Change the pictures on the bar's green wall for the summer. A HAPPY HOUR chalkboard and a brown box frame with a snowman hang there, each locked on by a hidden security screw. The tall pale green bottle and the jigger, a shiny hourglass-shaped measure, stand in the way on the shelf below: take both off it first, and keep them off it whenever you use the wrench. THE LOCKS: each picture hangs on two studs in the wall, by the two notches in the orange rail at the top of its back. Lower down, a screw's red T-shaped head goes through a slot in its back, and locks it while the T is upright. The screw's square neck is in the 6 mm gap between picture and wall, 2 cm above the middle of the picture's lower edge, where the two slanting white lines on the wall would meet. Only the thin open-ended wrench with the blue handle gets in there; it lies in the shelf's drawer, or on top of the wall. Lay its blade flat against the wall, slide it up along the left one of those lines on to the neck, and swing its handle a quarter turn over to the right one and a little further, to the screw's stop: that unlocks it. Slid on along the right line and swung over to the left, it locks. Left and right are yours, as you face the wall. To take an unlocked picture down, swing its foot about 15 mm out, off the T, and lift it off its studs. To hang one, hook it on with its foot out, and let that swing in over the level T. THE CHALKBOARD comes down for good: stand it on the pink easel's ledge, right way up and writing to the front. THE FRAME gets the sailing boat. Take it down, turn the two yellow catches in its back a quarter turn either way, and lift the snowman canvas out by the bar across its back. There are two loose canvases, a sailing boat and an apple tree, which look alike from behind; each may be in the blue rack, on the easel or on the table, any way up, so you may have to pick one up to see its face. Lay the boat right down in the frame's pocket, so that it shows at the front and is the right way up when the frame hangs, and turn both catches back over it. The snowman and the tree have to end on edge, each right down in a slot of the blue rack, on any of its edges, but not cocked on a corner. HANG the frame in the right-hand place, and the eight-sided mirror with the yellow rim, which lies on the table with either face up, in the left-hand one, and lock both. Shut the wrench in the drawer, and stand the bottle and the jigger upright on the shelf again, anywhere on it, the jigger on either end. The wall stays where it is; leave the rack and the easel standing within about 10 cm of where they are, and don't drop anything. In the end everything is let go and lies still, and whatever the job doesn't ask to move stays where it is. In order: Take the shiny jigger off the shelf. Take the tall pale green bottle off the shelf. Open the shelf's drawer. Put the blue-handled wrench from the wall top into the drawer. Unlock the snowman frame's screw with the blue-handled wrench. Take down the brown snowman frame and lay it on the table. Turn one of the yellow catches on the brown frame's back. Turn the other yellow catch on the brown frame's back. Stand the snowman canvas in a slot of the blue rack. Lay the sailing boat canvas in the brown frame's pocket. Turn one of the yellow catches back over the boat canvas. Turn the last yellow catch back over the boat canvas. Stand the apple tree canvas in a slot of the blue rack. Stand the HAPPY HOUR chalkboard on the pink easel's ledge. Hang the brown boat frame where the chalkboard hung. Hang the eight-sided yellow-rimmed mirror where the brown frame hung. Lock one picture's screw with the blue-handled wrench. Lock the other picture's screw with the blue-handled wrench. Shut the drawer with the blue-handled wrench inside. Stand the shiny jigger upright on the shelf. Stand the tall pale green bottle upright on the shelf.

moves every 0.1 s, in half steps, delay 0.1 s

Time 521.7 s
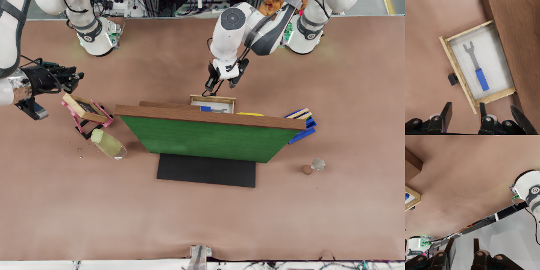C570 R395664364535568564419487558026e386605430 L502724379481598502465495406038e589600450

L440628460516440522500e394572465
L450590482512464514500e422554478
L462552494506482508500
L474514502504494506500
L482492506502498506500
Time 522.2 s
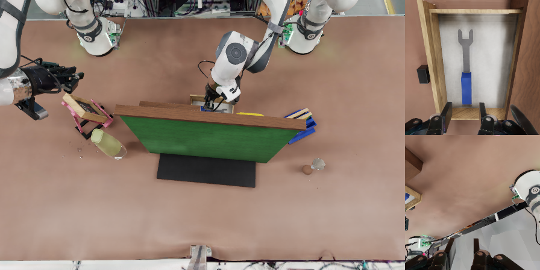C570 R395664364535568564419487558026e386605430 L496741373473596502490499400038e575609445

L488484510504498506500
L492488514504498506500
L496490514
L500492516
L502492514
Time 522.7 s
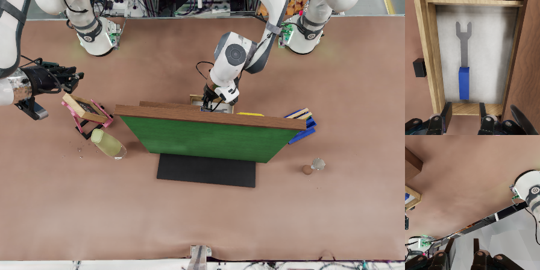C570 R395664364535568564419487558026e386605430 L494741373471596502492499400038e574609445

L504492512
L506494508
L510496506
L510498504
L508500502
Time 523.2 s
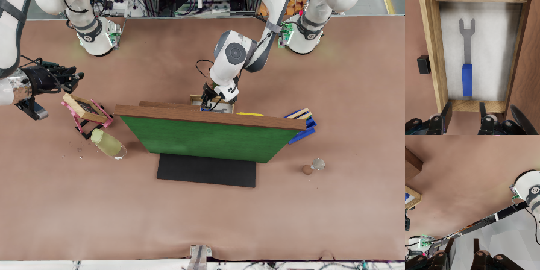C570 R395664364535568564419487558026e386605430 L493740374470595503491500400038e575609445

L504500502
L502502500
hold
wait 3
L492520498
L486538498
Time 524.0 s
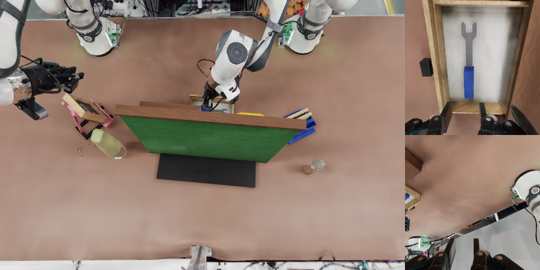C570 R395664364535568564419487558026e386605430 L494740375470595503492501400038e575608446

L482554496
L480564494
L480560490
L476556484
L474548480
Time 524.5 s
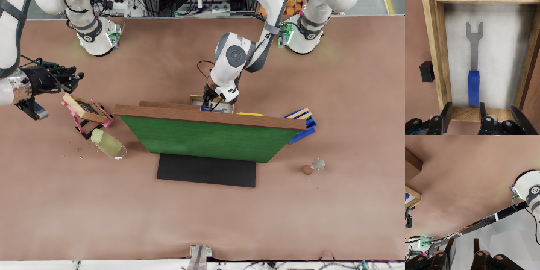C570 R395664364535568564419487558026e386605430 L494746377471596504491502400038e573611445

L474540478
L476538478
L476538478
L478538478
L478534478
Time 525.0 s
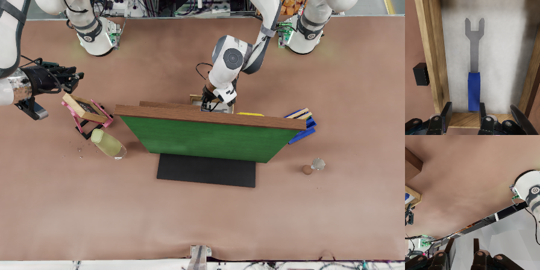C570 R395664364535568564419487558026e386605430 L493749377471596504491501400038e570613445

L478534478
L478534480
L480530480
L482528480
L484524480
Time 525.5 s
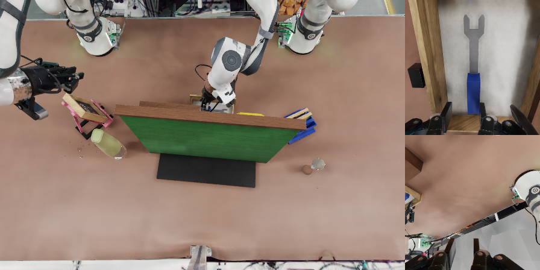C570 R395664364535568564419487558026e386605430 L492751377471596504491501400038e569614444

L484522480
L486520482
L490516486
L494508492
L496500498
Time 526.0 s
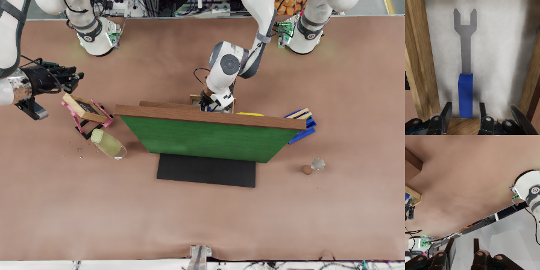C570 R395664364535568564419487558026e386605430 L490754374471596503492500400038e567617442

L498496502
L500494504
L504494504
L504494506
L504494506
L504494506
L504494506
L504494506
L504494506
L504494506
L504496506
L504496506
